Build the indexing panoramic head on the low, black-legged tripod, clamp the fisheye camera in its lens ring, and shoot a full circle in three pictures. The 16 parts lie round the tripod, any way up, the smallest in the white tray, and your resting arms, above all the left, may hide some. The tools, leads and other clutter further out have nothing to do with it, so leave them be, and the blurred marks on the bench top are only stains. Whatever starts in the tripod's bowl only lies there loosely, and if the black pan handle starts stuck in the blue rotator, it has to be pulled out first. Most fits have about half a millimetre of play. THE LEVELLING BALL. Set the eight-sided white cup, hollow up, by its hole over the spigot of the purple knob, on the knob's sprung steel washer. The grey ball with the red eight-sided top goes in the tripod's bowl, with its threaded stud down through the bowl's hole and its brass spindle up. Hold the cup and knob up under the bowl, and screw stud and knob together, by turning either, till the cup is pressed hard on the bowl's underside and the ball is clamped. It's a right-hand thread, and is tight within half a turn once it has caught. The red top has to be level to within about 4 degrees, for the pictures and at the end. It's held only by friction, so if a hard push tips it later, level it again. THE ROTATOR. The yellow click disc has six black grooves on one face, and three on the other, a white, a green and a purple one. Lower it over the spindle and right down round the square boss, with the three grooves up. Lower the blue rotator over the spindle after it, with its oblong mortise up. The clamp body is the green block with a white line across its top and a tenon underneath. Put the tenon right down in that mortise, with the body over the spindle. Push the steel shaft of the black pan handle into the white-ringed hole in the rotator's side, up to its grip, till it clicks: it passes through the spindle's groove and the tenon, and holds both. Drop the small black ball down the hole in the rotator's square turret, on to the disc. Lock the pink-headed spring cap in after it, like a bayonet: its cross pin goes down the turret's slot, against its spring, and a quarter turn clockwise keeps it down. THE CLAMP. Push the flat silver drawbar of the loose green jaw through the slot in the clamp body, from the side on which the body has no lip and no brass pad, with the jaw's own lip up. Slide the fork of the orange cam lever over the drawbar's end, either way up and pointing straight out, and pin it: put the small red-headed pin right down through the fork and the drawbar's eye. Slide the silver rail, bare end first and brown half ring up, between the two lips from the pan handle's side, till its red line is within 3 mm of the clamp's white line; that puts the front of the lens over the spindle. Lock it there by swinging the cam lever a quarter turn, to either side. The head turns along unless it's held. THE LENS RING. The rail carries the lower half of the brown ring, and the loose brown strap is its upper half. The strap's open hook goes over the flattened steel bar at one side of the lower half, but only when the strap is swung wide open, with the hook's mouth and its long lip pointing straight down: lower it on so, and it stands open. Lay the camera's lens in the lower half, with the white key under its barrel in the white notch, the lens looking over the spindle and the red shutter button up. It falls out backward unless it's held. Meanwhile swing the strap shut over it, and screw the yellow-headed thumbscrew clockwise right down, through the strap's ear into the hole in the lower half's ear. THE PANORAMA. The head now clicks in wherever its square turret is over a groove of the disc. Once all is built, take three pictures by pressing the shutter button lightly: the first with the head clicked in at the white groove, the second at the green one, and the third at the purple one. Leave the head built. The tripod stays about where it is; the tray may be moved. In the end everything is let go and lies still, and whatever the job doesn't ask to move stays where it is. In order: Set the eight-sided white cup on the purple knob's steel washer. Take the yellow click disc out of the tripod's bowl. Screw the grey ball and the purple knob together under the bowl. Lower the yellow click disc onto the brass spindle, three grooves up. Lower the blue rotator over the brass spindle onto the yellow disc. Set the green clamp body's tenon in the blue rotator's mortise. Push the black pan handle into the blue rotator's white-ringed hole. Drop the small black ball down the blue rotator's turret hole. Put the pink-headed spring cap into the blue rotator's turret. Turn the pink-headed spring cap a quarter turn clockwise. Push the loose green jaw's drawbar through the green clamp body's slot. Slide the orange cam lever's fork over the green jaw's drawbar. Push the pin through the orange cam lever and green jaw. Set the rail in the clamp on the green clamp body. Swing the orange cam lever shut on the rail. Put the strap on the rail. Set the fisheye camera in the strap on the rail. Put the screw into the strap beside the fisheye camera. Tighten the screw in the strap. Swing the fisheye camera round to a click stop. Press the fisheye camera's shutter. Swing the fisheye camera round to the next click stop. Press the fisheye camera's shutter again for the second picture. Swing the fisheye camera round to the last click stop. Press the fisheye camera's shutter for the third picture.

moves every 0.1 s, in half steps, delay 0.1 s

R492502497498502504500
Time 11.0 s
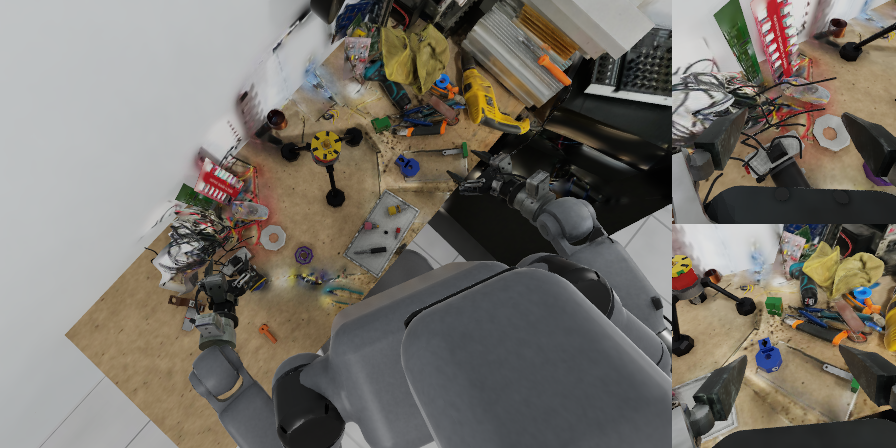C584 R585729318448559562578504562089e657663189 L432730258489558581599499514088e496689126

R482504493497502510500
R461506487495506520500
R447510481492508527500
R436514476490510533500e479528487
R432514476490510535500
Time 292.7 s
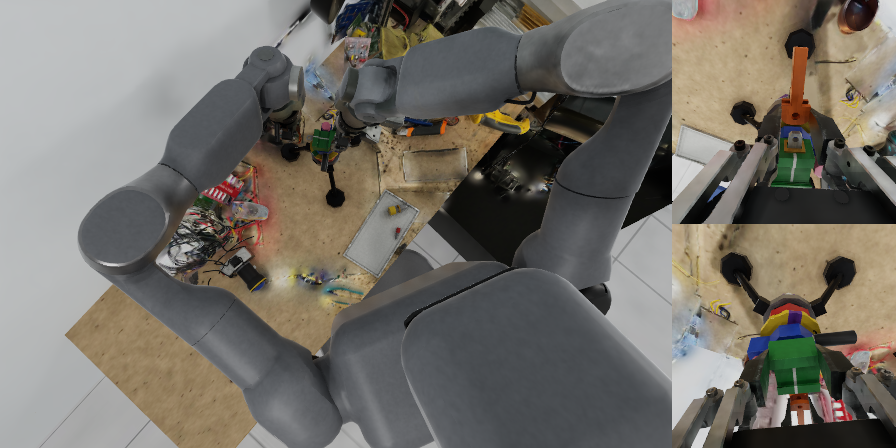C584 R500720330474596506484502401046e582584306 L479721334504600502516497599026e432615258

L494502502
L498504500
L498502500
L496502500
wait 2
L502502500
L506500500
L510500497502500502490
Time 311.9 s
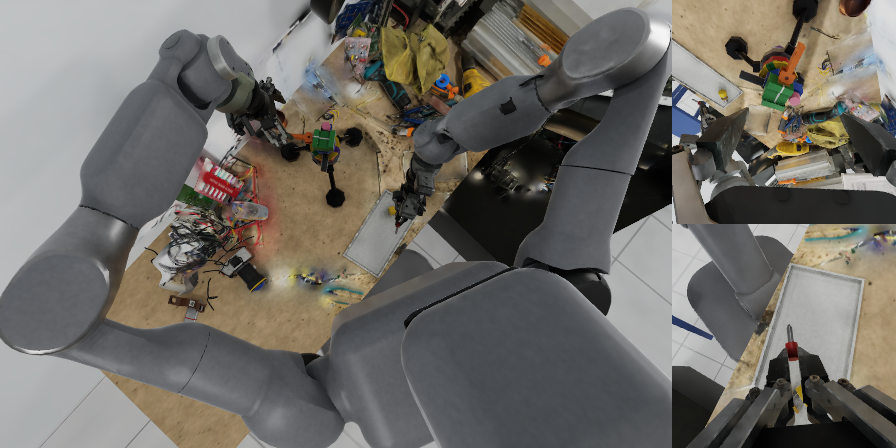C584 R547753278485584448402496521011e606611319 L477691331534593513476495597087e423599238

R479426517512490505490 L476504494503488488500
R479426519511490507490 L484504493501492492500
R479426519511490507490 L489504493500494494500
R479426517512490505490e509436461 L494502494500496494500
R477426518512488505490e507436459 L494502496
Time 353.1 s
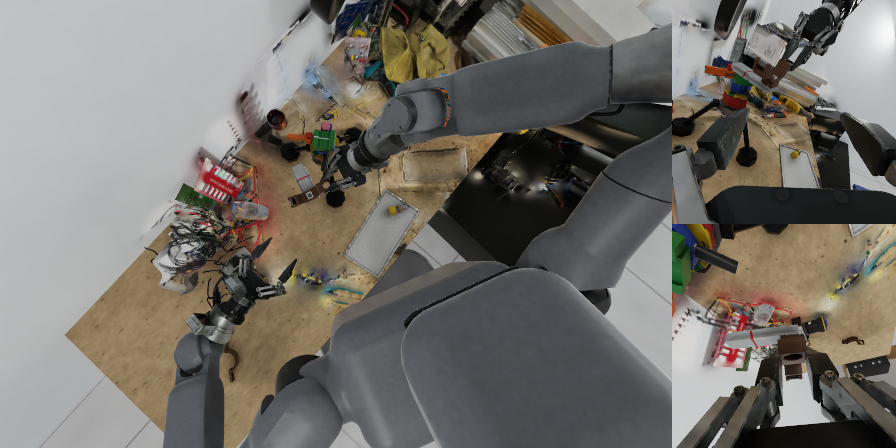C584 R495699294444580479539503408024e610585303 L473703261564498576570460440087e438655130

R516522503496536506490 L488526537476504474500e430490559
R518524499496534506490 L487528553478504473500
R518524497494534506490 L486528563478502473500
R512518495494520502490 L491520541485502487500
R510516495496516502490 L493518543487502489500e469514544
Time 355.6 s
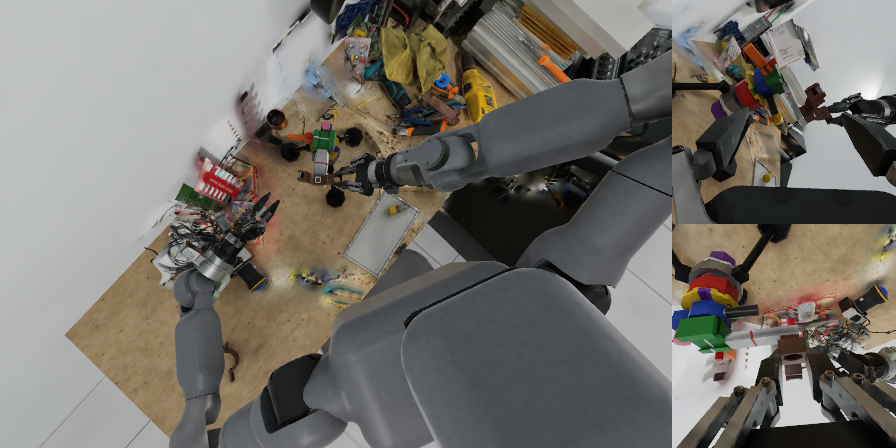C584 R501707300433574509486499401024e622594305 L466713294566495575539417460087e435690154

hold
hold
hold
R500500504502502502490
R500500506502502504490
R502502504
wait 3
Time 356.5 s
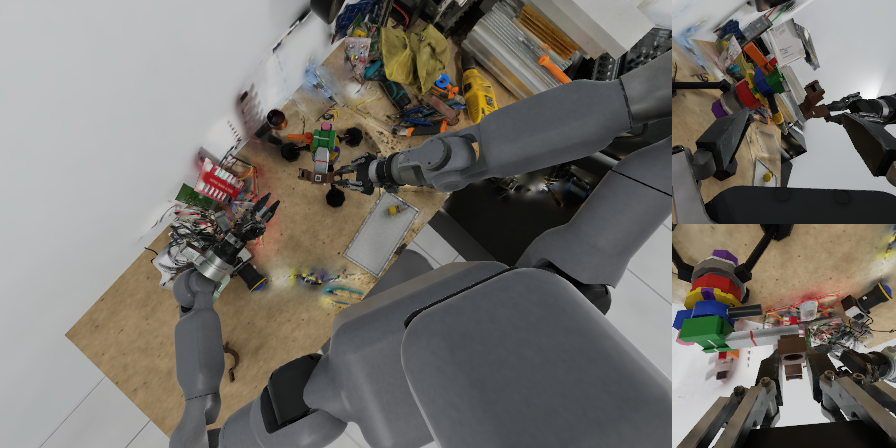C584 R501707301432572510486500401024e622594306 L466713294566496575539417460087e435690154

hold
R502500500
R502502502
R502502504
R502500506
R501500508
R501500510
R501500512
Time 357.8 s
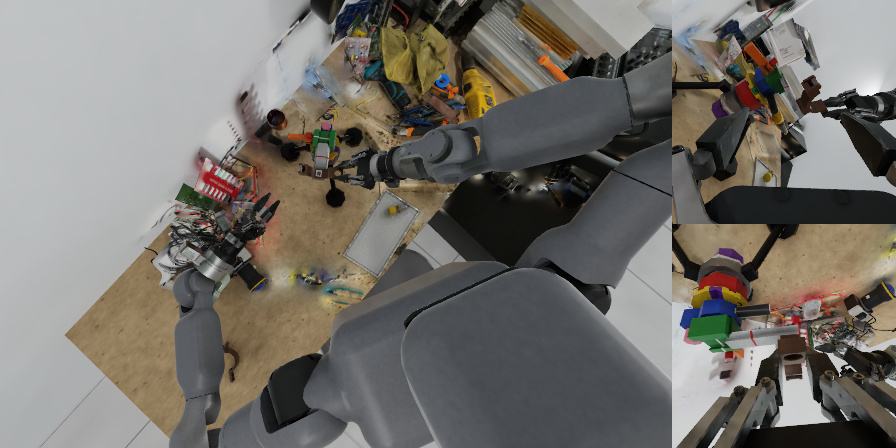C584 R501707305431572509486500401024e624595305 L466713294566496575539417460087e435690154

R503500516
R503502516
R503502516
R505500514
R505500516
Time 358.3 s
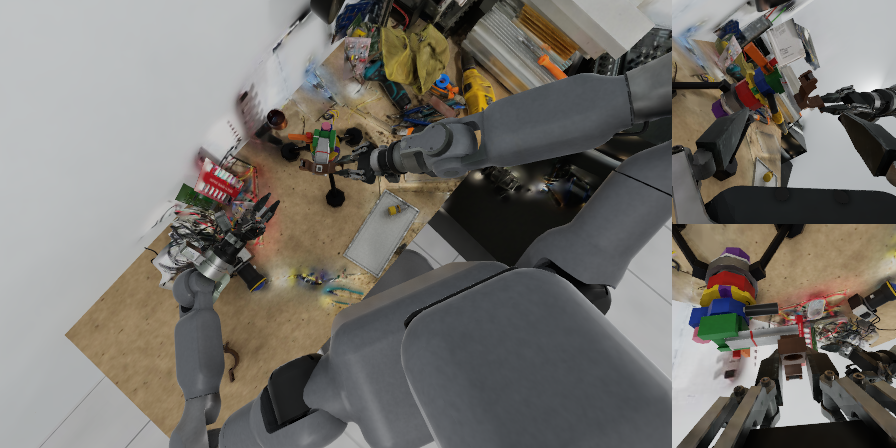C584 R501707308431572510486500401024e624595305 L466713294566496575539417460087e435690154

R505500516
R503502516
R503502516
R503500514
R503500514
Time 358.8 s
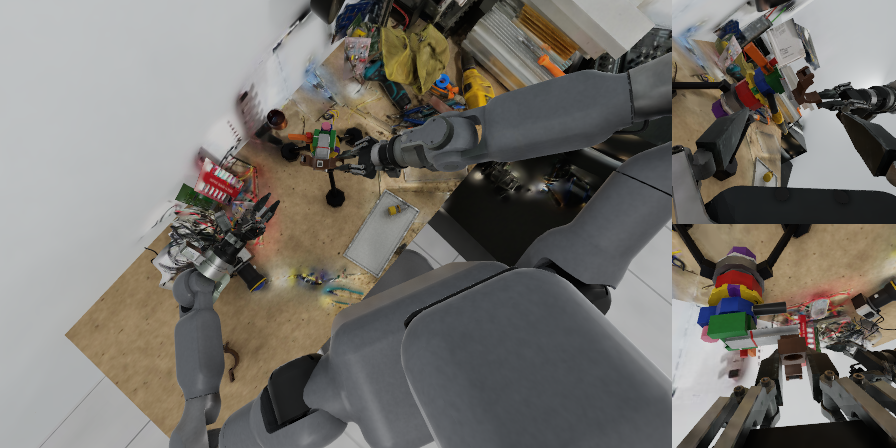C584 R502707311431572510486500401024e625595305 L466713294566496575539417460087e435690154

R505502516
R505502516
R505500516
R505500516
R503502516
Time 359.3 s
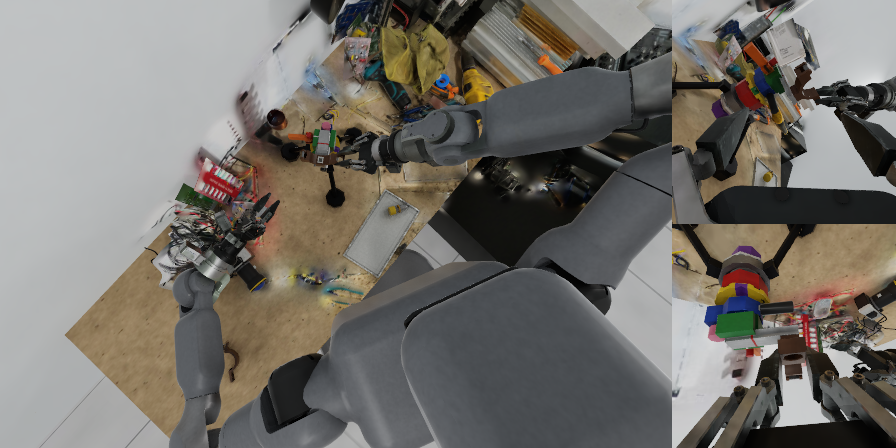C584 R502707313431572509486500401024e626595305 L466713294566496575539417460087e435690154

R503502514
R503502514
R503500512
R503500510
R503502508
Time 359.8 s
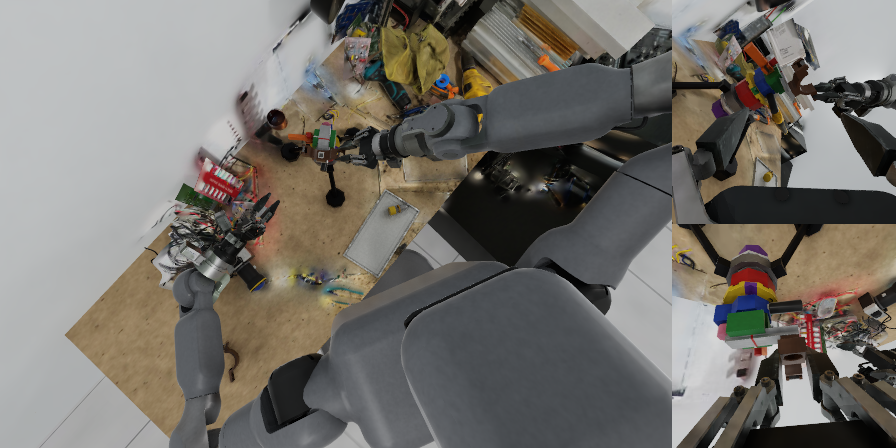C584 R503707316431572510486500401024e626596304 L466713294566496575539417460087e435690154

R502502506
R502500504
hold
hold
L494500500e498498500
L480504499496498504500e488484499
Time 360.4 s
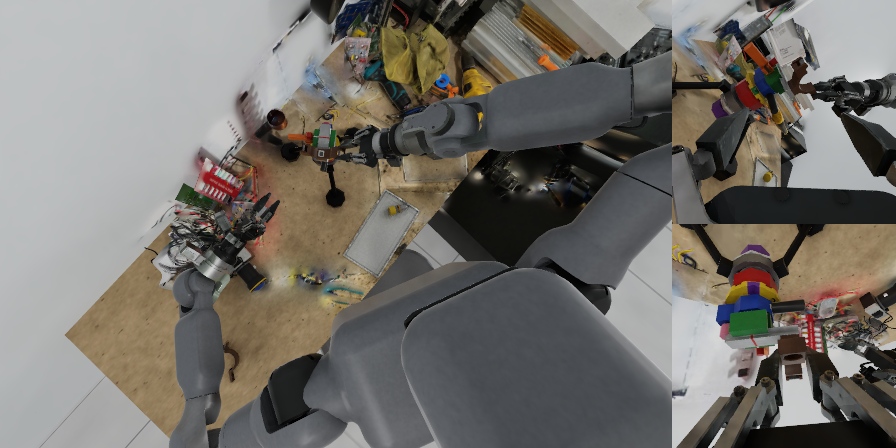C584 R503707317431572510486500401024e626596304 L466713294566496575539417461087e434689154

L462506497491496509500e476464494
L442508496487494515500e463444490
L429508495483494519500e453426493
L420504497480492523500e448410495
L414498502478492528500e444396504
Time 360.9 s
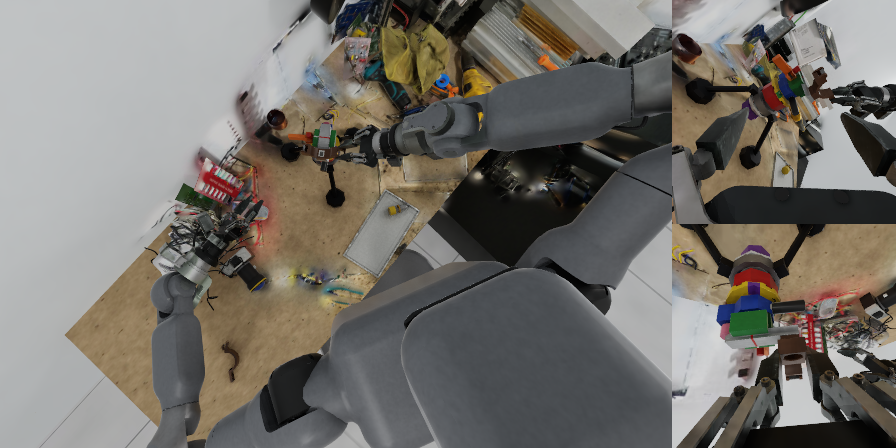C584 R503707317432572510486500401024e626596304 L450715294561515578553419474087e425674154

L416490508478494532500e443382516
L421482517478496534500e442372530
L434476526478498536500e447366546
L450472537476502536500e454362561
L473470548478504534500e461364581
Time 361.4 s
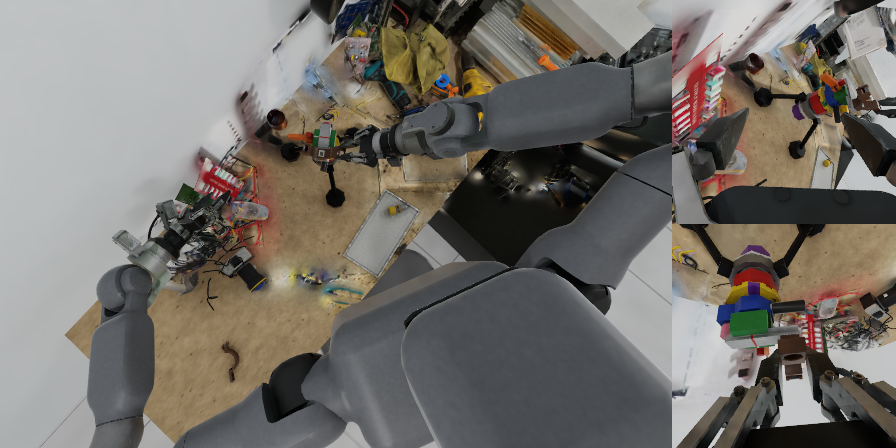C584 R503707317432572510486500401024e626595304 L431712299549544575574433491087e413647161

L498474558478508534500e470372596
L514480559478510534500e485378605
L545484567480514531500e494388621
L568498564480516527500e506402628
L588508558482518523500e517416631
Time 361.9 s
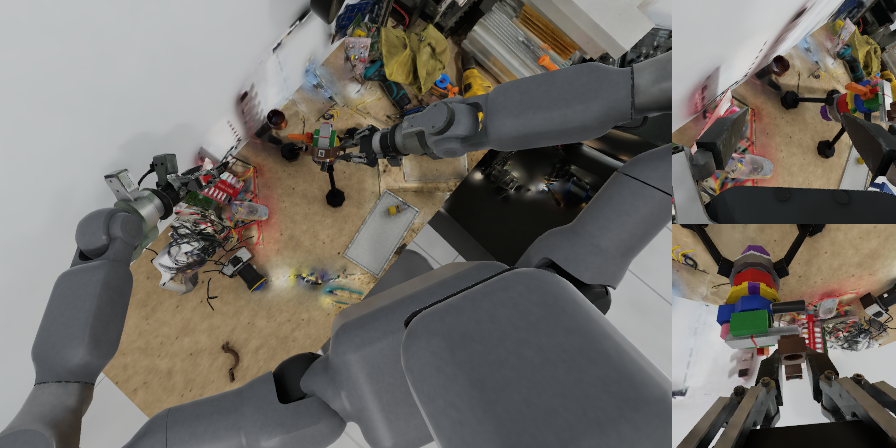C584 R503707317432572510486500401024e626595304 L435706316536571560591458495087e408614189

L600518552483518521500e525432631
L607526543483518519500e532448624
L612530531485518517500e536460618
L610532521487518513500e539472606
L599534511487516509500e536482590
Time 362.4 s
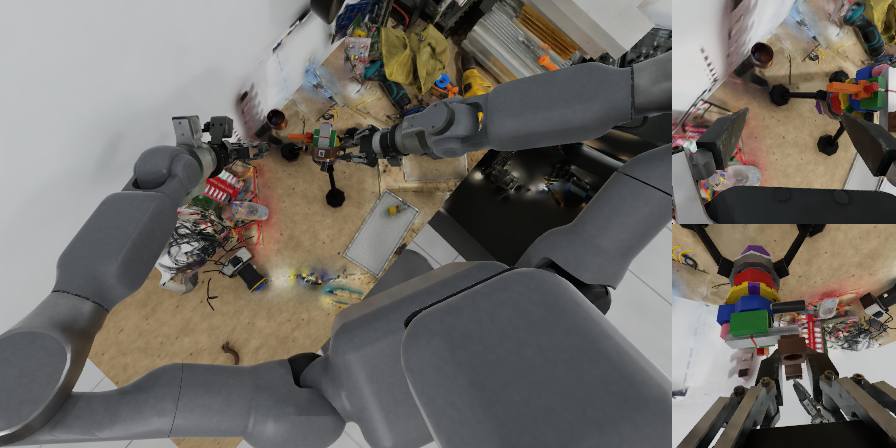C584 R503707317432572510486500401024e626595304 L457710326531583546595472487087e414600216

L582530505488514507500e531490574
L562522500492510507500e524494553
L536514500496504502500e514498529
L520508497e507500514
L506506498
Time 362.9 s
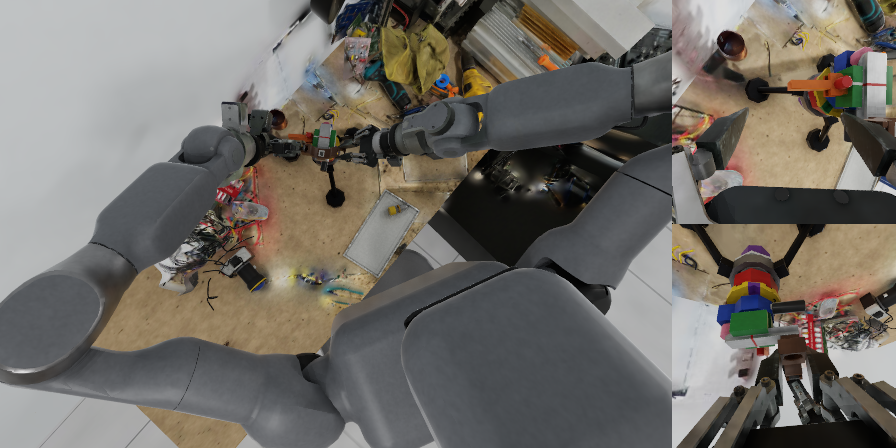C584 R503707317432572510486500401024e626595304 L472715328530588538595476481087e421597230

L504504498
L504504496
L504504496
L504504498
L502504498
L502504498
L502504498
L502504498
L504504498
L502504498
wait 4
L504506502500500500460
L504512504500500500460
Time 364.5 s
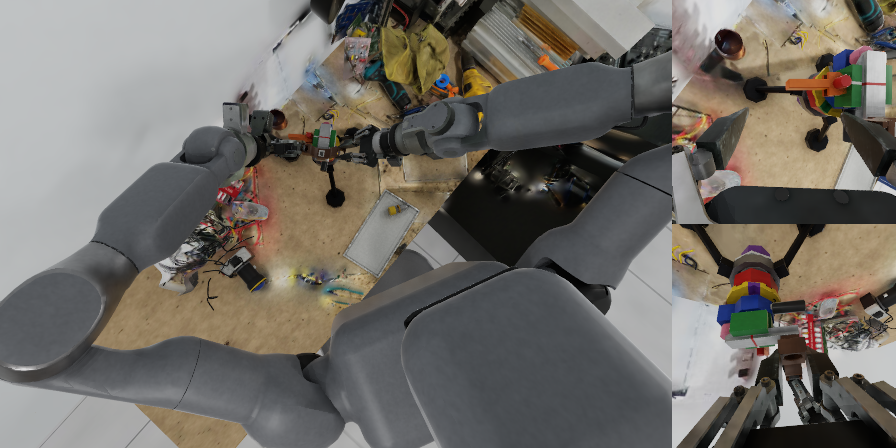C584 R503707317432572510486500401024e626595304 L473716327530588538595476481083e421597231

L507518508500500502460
L505516510500500502460e520488527
L507514508500502500460e522486525
L500512506500500500463
L498510506500500500478
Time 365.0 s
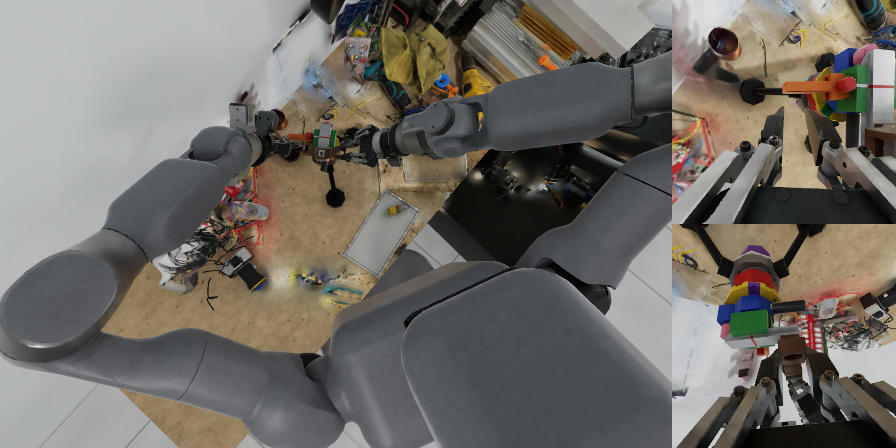C584 R503707317432572510486500401024e626595304 L474720329530588538595476480006e424597236

L502510504500500500493
L502510504e513494515
L504510504e515492517
L500506502
L498500504
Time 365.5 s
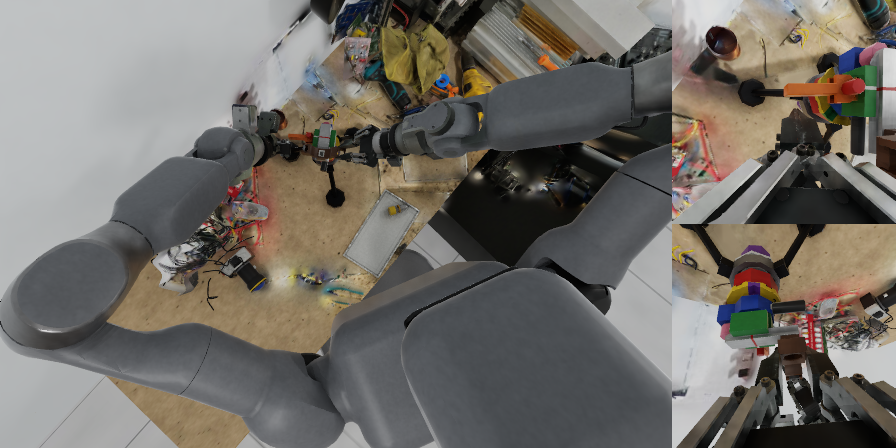C584 R503707317432572510486500401024e626595304 L475722330530588537595476480000e426597239

hold
hold
hold
L500498504
L501498510
L503498510
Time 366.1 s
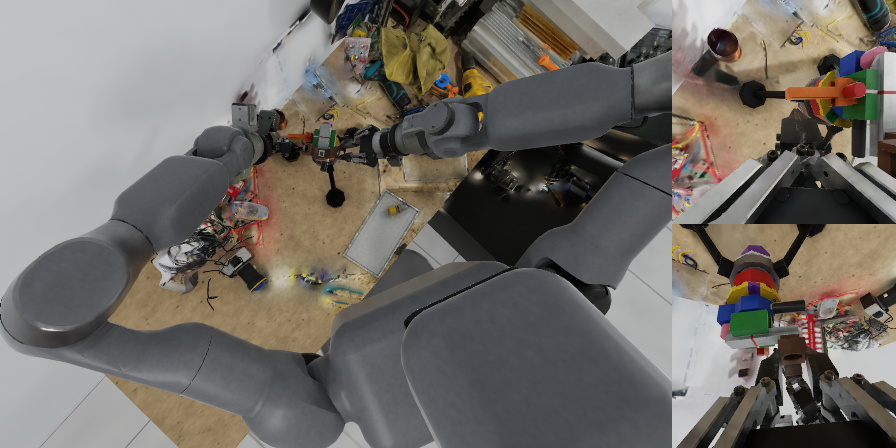C584 R503707317432572510486500401024e626595304 L475722331530588538595476480000e426596239

L503498510
L503498510e515492513
L503498512e517492515
L499498510
L497496512
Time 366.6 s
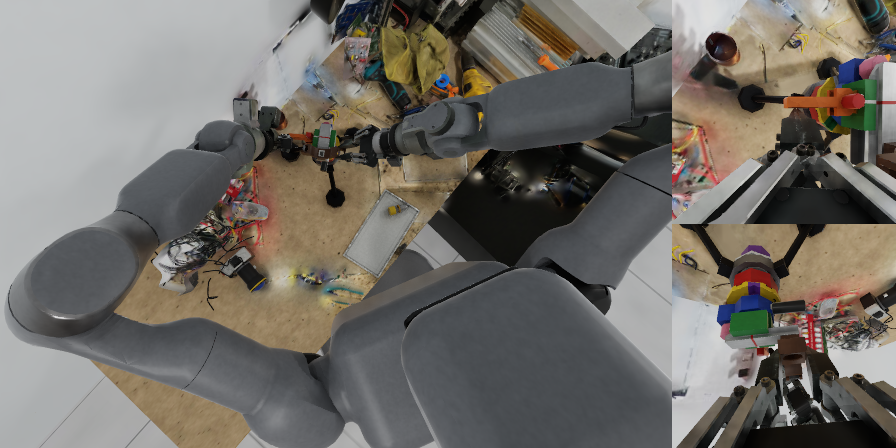C584 R503707317432572510486500401024e626595304 L475722333530588537595476480000e428596242

L501498512
L503500512
L505500508
L505498508
L505498510e515492513
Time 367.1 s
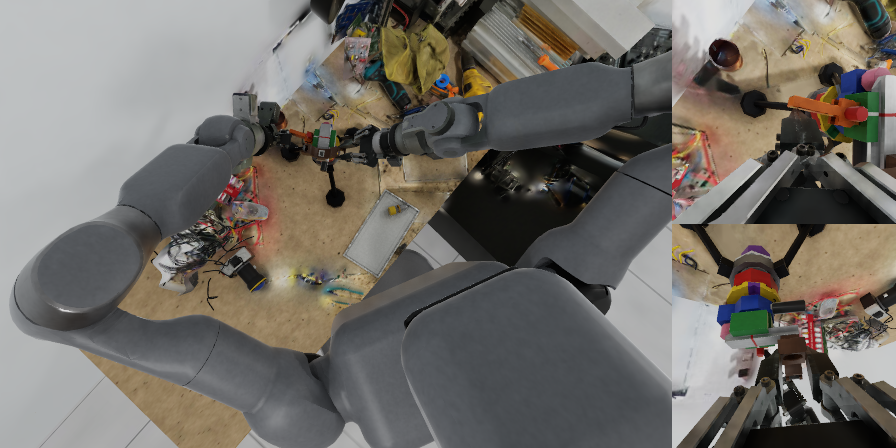C584 R503707317432572510486500401024e626595304 L475722336530588538595476480000e430596244

L507498512e519492517
L501498510
L499496510
L503496512
L505498514
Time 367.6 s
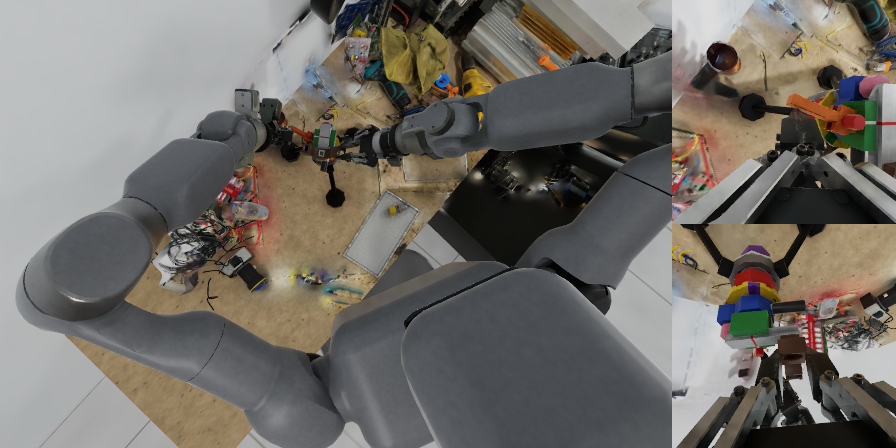C584 R503707317432572510486500401024e626595304 L476722337530588537595476480000e432595246

L505498510
L507498510
L511496511e515494513
L513496513e517494515
L509496509
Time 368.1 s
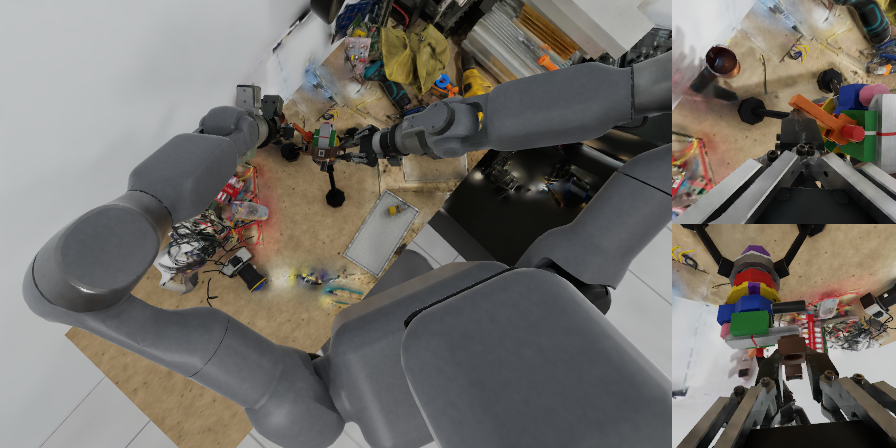C584 R503707317432572510486500401024e626595304 L477723340530588537595476481000e434595248

L507494510
L509494511
L513496513
L513496509
L513496509
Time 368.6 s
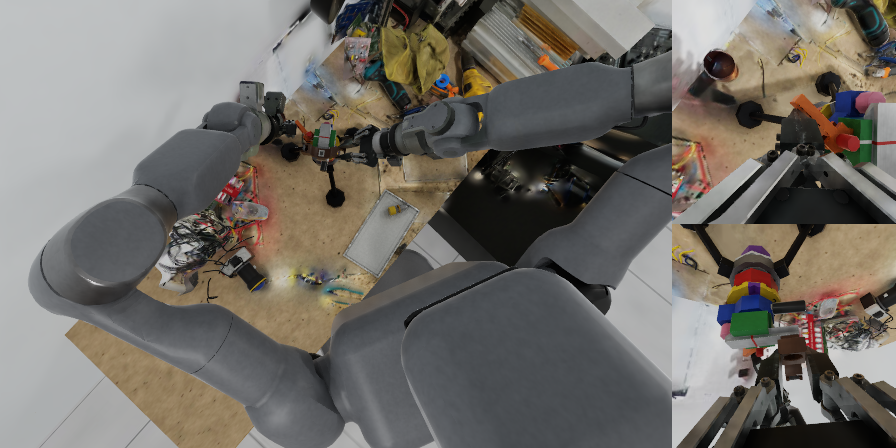C584 R503707317432572510486500401024e626595304 L478722341530588537595476481000e436595250

L515494509
L517494511
L513496509
L514496507
L516496507
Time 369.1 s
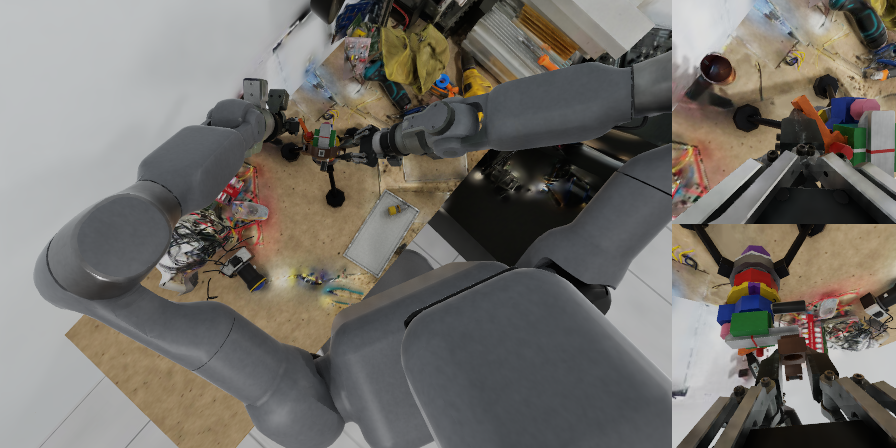C584 R503707317432572510486500401024e626595304 L480722343530588537595476481000e437595251

L518496507
L516496507
L516496505
L518496505
L518496505
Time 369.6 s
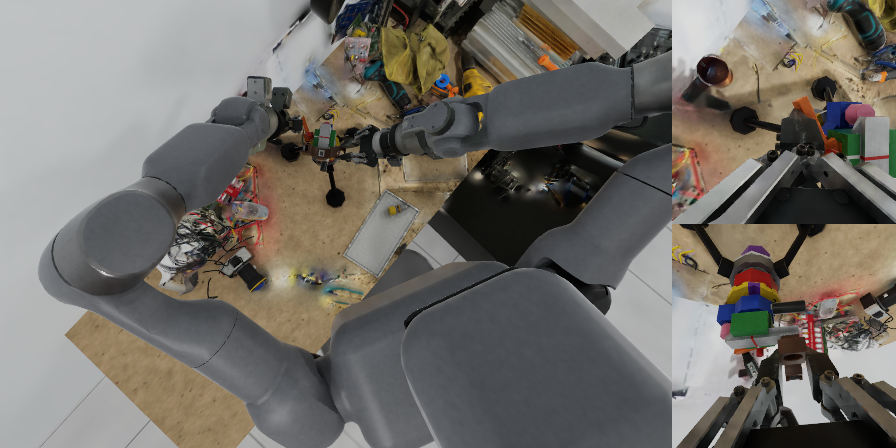C584 R503707317432572510486500401024e626595304 L482722344529588537595476481000e438595252

L520496505
L520496505e494508502
L516496503e492510501
L514496501
L514498501
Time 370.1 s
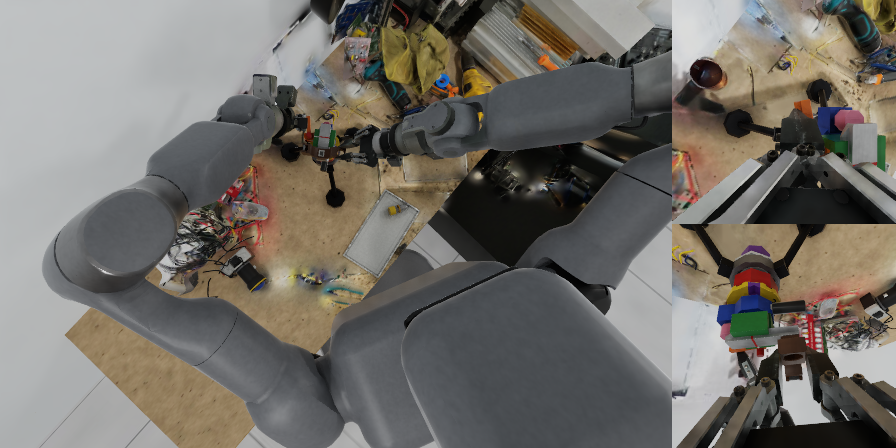C584 R503707317432572510486500401024e626595304 L485722345530588538595476481000e438596253

L514498499
L514498497
L514498497
L512498499
L508498499
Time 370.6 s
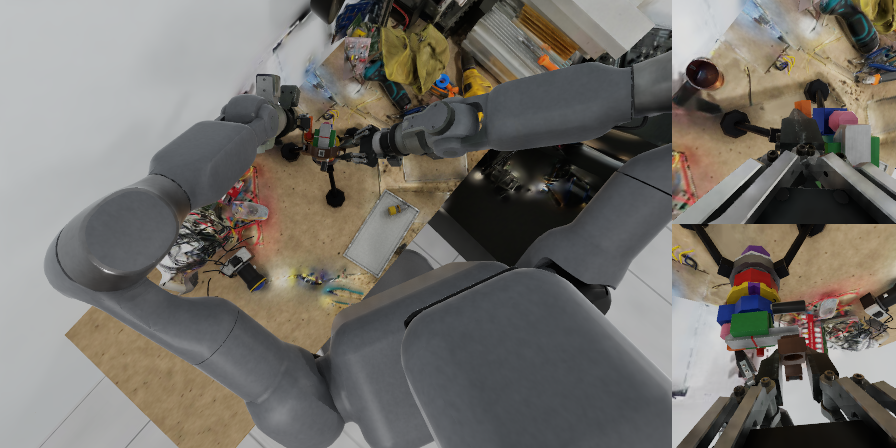C584 R503707317432572510486500401024e626596304 L487722345530588538595476481000e438596253

L504498500
L504498500
L504498500
L504498500
L504498500
L504498500
L504498500
L504498500
R500500500500500502514
R500500500500500502513
R500500500500500500512
hold
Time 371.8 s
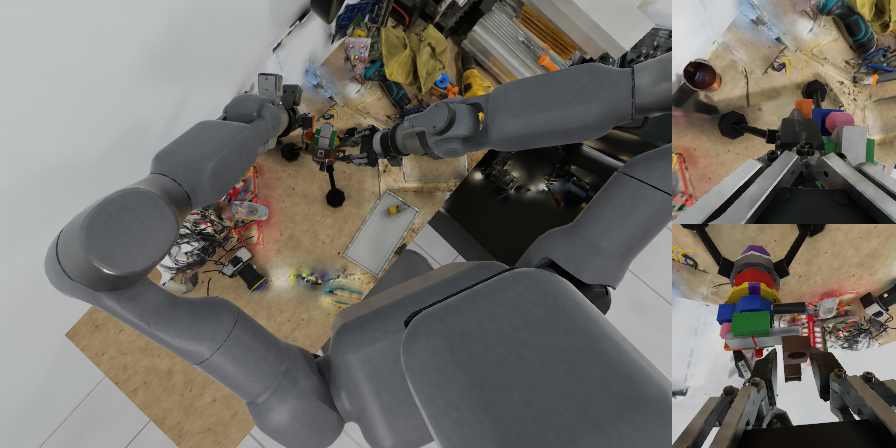C584 R503707317431572510486500401035e626596304 L488721345530588538595476480000e438596253

L496502498
L496502500
L498502500
L496502500
L496502500
L496502500
L496502500
L496502500
L496502500
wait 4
L492500501
L486498501
L484484503
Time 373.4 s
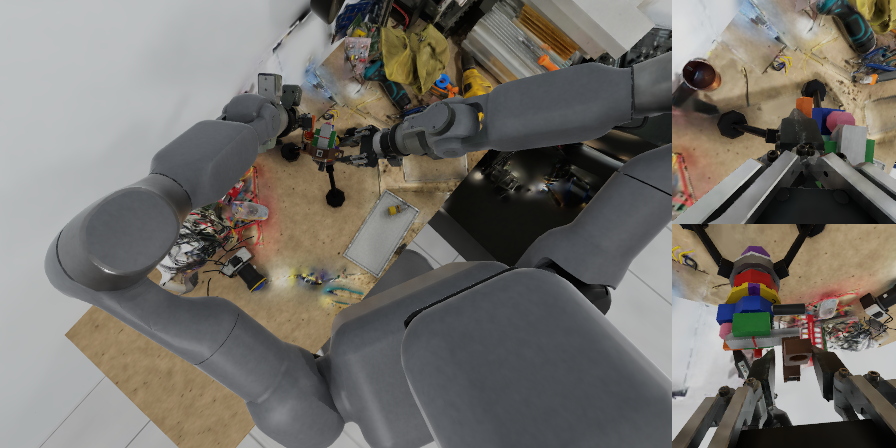C584 R503707317432572510486500401036e626596304 L488721345531588537595475480000e438596253

L484472505
L490460507
L494456504
L500460504
L502468502
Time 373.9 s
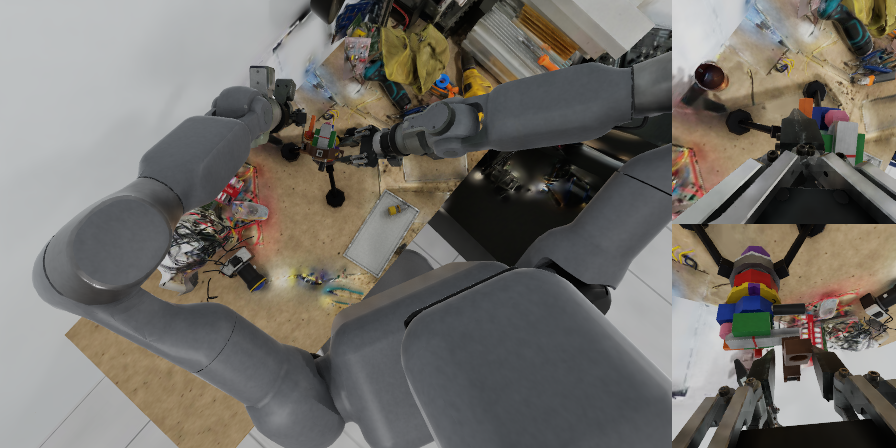C584 R503707317432572510486500401036e626596304 L485714345530588537595476481000e438593250

L502484500
L502492502
L502496502
L502496502
L502496502
L502496502
hold
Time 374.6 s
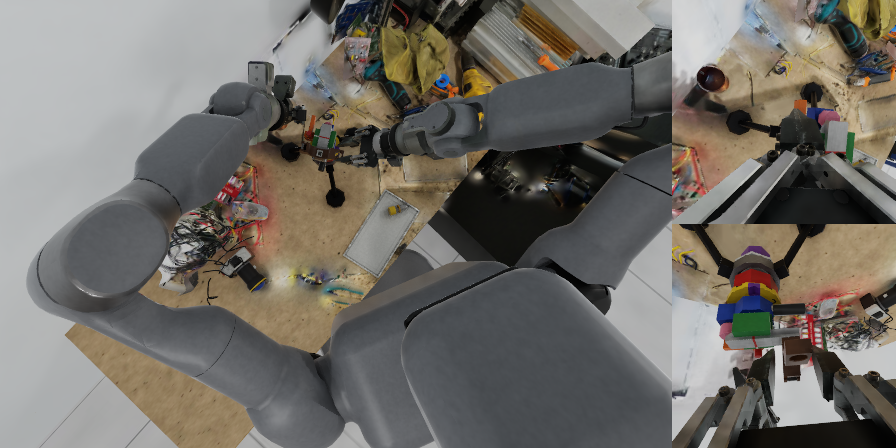C584 R503707317432572510486500401036e626596304 L485712345530588537595476480000e438591249

hold
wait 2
R504496500
R510490497
R520480501500498498500
R526472502
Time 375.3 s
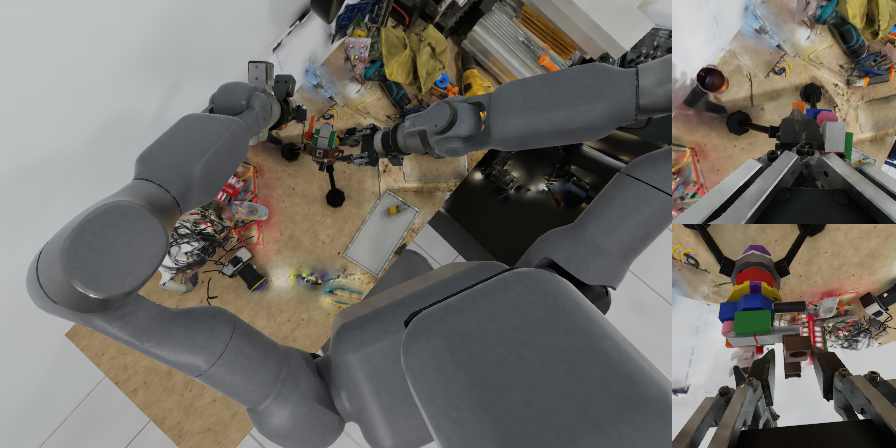C584 R504706317432572510486500401036e627595303 L485712345530588537595476480000e438591249

R523462520503496490500
R520458529505494482500
R509454546507492480540
R503456548509492479540
R499468542507494486540
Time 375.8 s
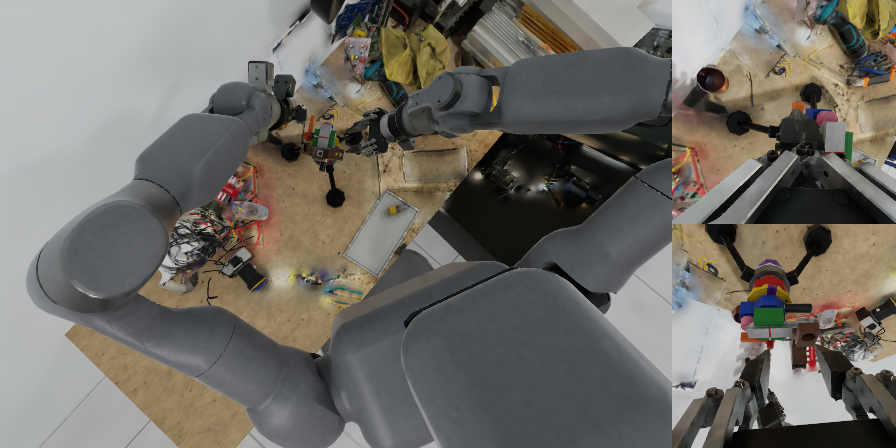C584 R509697322441581507492503400056e628587297 L485712345530588537595476480000e438591249

R498476526505496490524
R501490514502498494512
R498496504
hold
hold
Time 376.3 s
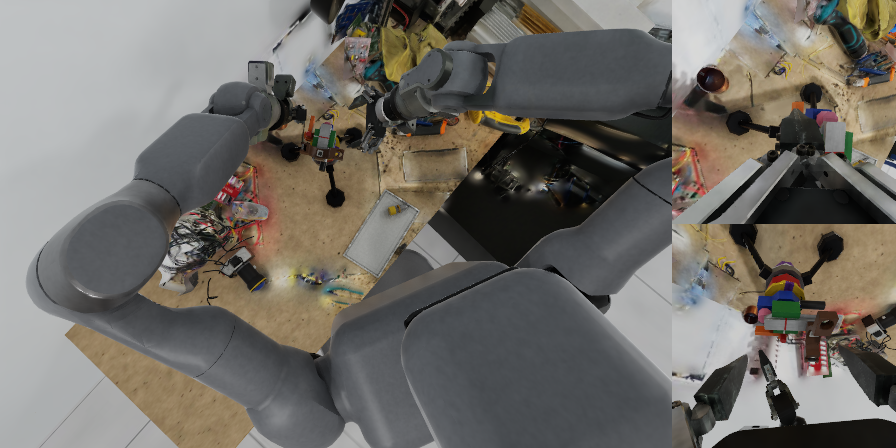C584 R509693327446584508495506400088e623583296 L485712345530588537595476480000e438591248

hold
L500488500500500500530
L500476500500500500530
L500448500500500500525
L500428500500500500509
L500414504
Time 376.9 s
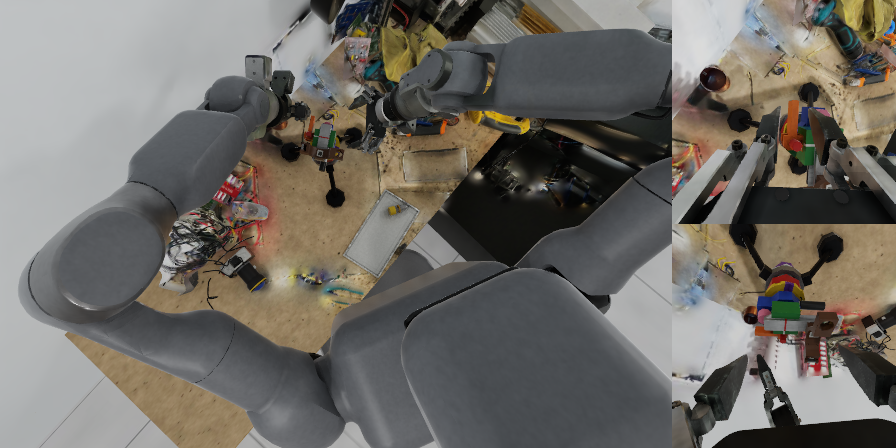C584 R509694327446584508495506400088e623583296 L485705345530588537595476481028e439588246

L500416504e526454472
L500436504e527460480
L496458504
L494484500
L498494500
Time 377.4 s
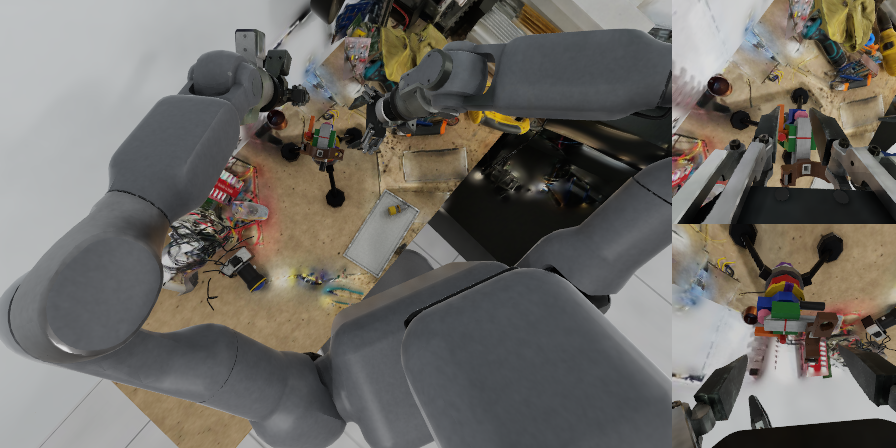C584 R509694327446584508495506400088e623583296 L486689345530588538595476480030e442580240

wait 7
L498502500e500502502
L496506500e496504502
L492510501500502502500e490510501
L490516501502504502500e482516499
L488518501504504502500e474520498
L486522501506504502500e470524496
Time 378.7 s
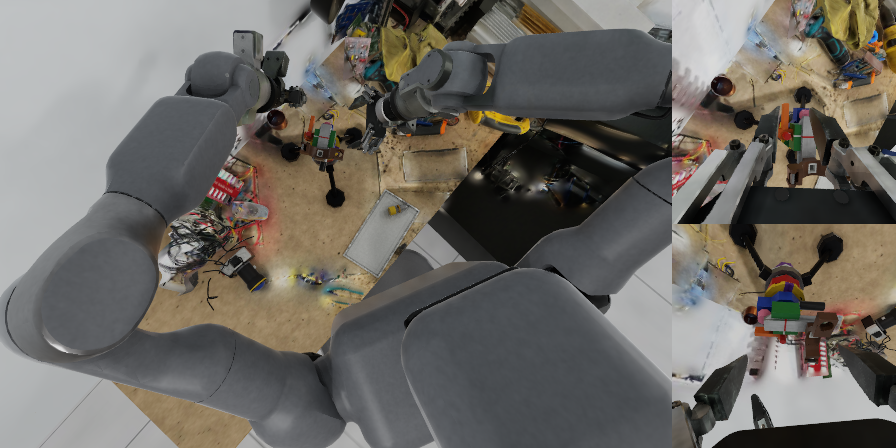C584 R509694327447584508495506400088e623583296 L484691345530588538595477479030e440581240

L484526499506506502500e466530494
L484530499508506501500e462534495
L482532499508506501500e457540491
L480536497510506501500e453546489
L478538499512506501500e451550485
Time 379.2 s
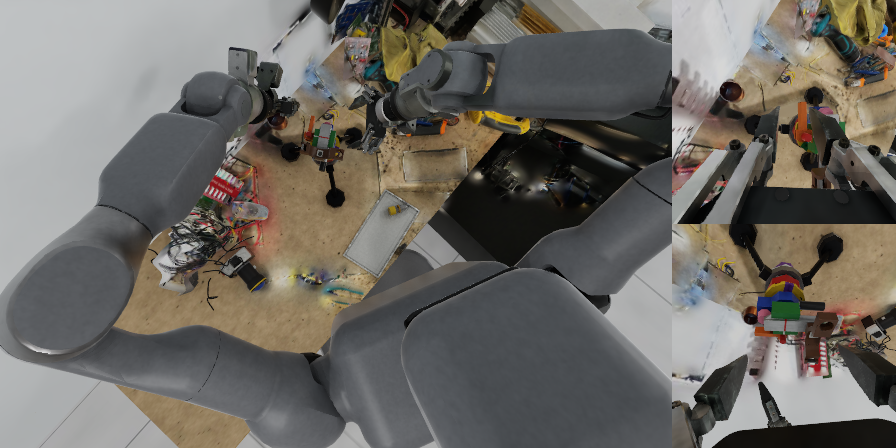C584 R509694327447584508495506400088e623583296 L478698345529586542594481472030e431589238

L476540498512508501500e451554483
L476538498514508501500e451558479
L474536498516508501500e450562473
L472538496516506503500e450566467
L468536496518506503500e451568463
